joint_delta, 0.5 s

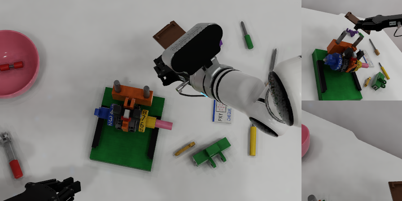R joints 103 97 -51 85 -36 -39 17, 466 -49 133, 55 41 -73, 60 -80 -1, 22. L joints -56 -67 49 -104 95 67 -22, 233 134 172, 36 -77 -53, -48 -64 60, 15. Camera 102 9 1035, 30 -3 -95, -9 -100 0

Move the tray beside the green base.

R606438504683466427441478 L500500500500500500500499
